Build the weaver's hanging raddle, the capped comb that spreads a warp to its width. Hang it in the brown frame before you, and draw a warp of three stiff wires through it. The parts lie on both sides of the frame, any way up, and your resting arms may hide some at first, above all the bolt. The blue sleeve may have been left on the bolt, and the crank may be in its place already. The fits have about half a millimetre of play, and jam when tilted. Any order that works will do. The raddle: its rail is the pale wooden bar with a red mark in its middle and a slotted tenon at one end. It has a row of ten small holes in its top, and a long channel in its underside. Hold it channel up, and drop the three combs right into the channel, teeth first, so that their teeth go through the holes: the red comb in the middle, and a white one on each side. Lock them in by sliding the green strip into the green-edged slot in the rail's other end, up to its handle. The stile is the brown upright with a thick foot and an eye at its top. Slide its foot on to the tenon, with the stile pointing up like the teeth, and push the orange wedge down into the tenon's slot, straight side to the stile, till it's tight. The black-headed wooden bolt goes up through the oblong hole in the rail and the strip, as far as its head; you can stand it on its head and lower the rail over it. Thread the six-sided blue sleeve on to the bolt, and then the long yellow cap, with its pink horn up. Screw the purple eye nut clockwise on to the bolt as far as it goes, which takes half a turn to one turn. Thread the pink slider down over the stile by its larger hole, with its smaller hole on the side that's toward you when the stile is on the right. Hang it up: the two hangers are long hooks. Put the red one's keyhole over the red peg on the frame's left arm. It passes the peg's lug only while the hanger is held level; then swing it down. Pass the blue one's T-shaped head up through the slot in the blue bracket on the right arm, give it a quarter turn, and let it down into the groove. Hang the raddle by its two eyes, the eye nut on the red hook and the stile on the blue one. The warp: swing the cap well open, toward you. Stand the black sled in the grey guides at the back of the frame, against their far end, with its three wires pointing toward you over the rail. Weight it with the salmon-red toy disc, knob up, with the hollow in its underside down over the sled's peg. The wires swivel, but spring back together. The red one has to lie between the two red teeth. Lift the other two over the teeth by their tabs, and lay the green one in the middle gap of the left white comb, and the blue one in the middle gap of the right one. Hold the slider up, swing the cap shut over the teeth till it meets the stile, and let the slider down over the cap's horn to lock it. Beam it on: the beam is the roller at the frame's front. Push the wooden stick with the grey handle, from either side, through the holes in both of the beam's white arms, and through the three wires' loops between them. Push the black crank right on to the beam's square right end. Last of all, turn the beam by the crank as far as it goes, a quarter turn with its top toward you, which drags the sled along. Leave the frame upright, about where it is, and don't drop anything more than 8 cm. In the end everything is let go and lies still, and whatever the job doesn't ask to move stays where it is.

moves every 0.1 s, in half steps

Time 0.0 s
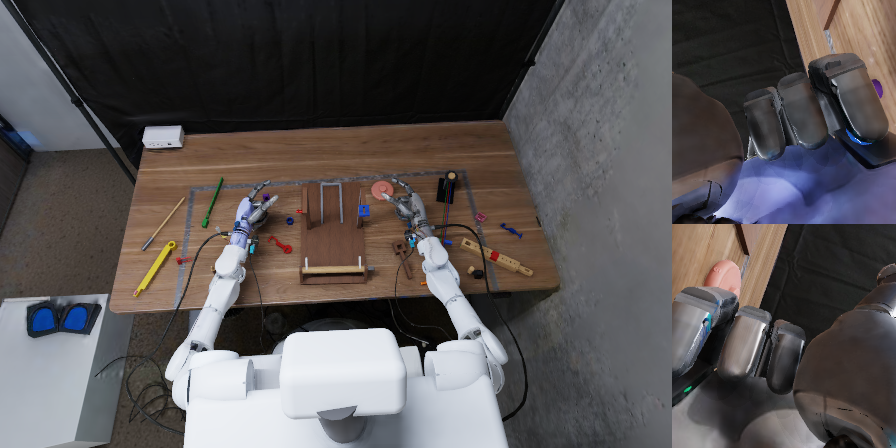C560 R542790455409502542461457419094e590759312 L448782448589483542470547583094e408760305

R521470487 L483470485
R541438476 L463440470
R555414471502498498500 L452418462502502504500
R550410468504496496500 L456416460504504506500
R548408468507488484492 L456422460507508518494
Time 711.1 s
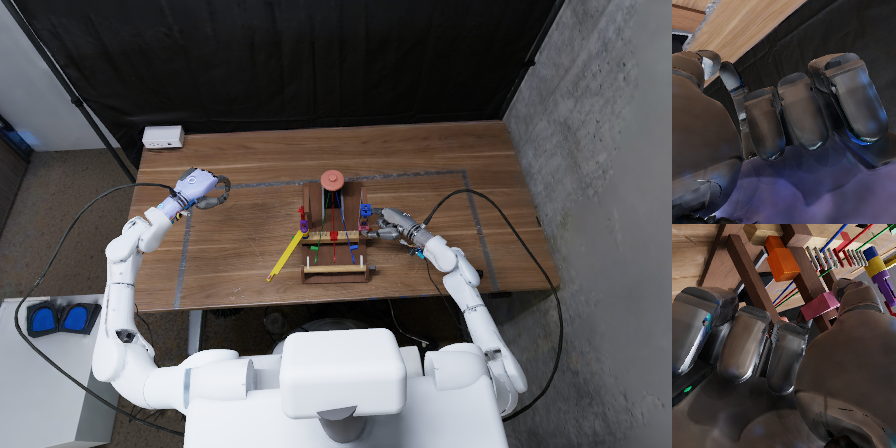C560 R521787418423564499503501400025e597758299 L416761435535586536513457590001e381733305

L555546485512516491500
L553542479512516491500
L555542475512516491500
L556544469510516492500
L554538465510518492500
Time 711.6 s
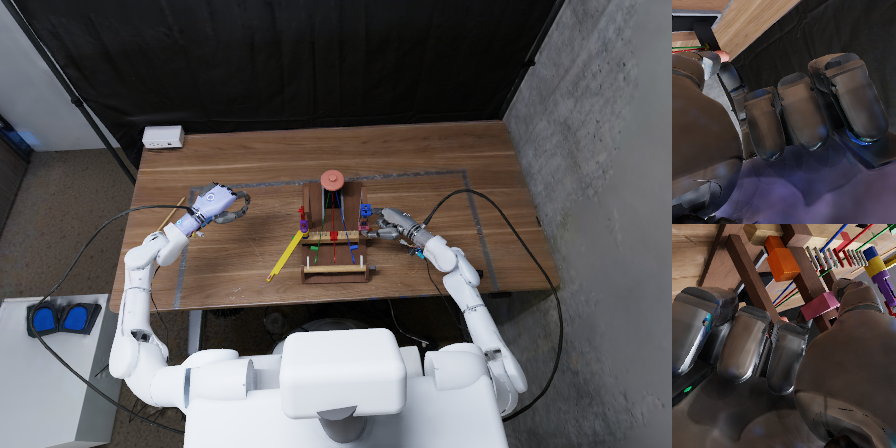C560 R521787418423564499503501400025e597758299 L431773429548578540524445580001e386740307

L550538462508518492500
L550536460506516494500
L550532458506516494500
L552532454506516494500
L550534452504516496500
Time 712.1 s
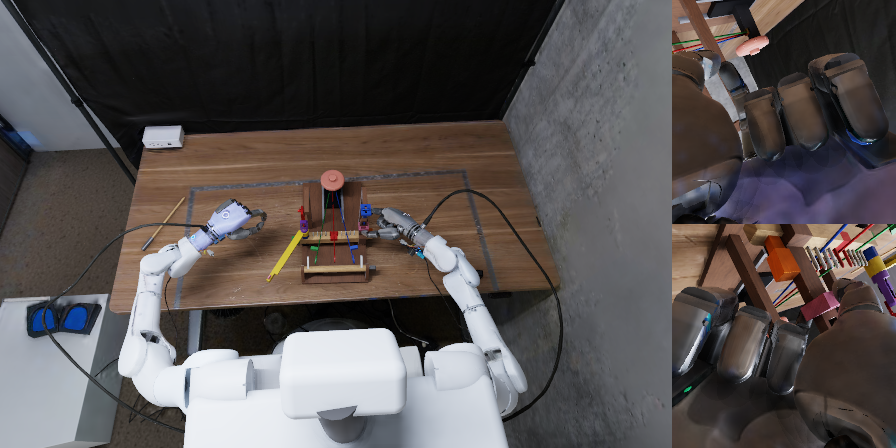C560 R521787418423564499503501400025e597758299 L442780420556574538531439573001e389743308

L548532450504516496500
L546526454504516496500
L534518468502510498500
L527514473502508498500
L525514475502508498500
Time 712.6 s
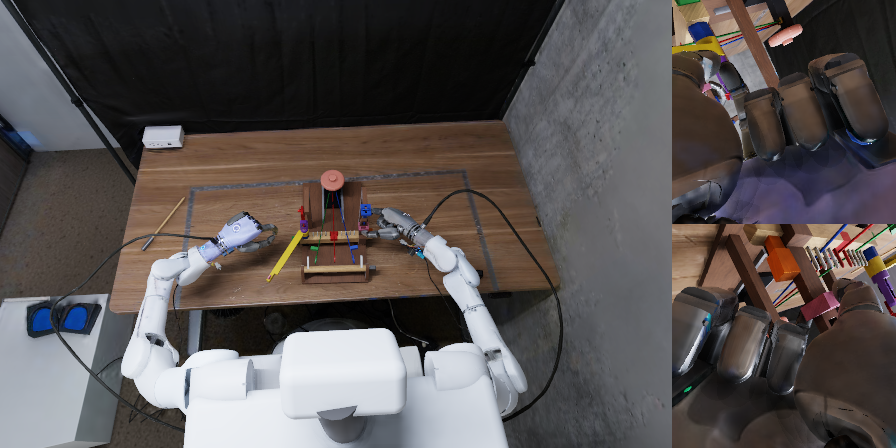C560 R521787418423564499503501400025e597758299 L451786410561572534539436566001e390745306

L525514475500508498500
L521510479500506498500
L519508481
L517508485502504498500
L513506487
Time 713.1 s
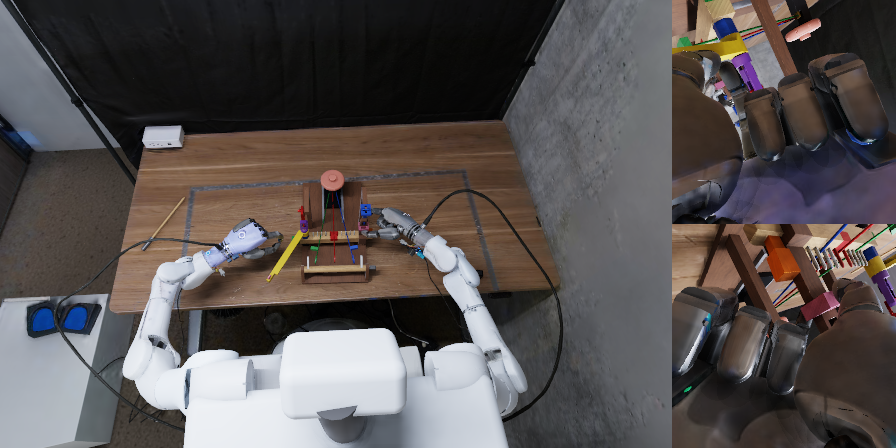C560 R521787418423564499503501400025e597758299 L455788405563571531541435564001e391746306

L512504491500504500500
L513506489
L513506489502504500500
L506504492
L504502498
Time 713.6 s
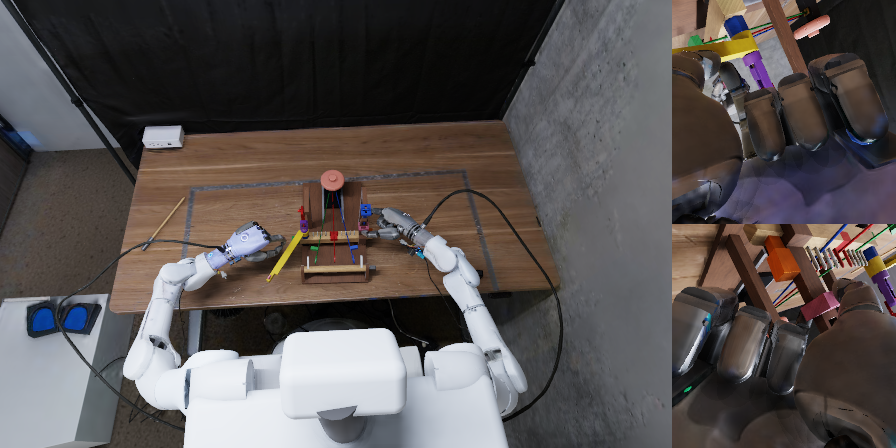C560 R521787418423564499503501400025e597758299 L457789403564571530543435563001e391747305

hold
hold
L504514500
L504528498500500498500
L514522491498494498500
L525510483498490498500
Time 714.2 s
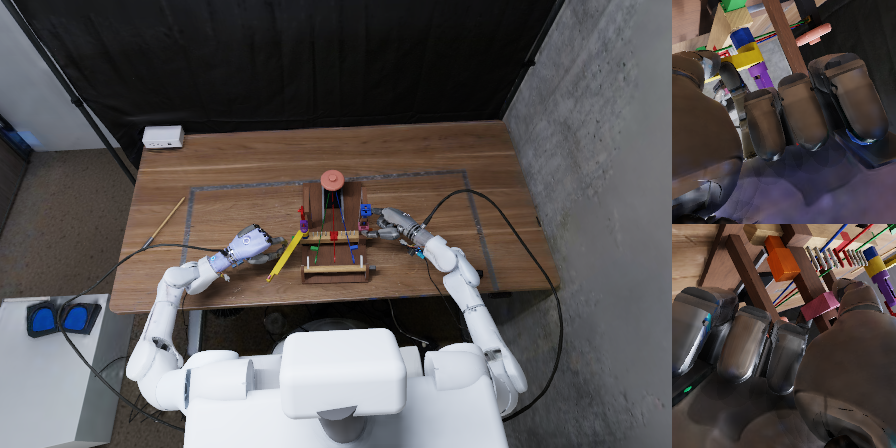C560 R521787418423564499503501400025e597758299 L459793402563571532540435564001e392748303

L537502472500484498500
L543498472502476500500
L548496470502474500500
L549492476502476498500
L551492484502476498500
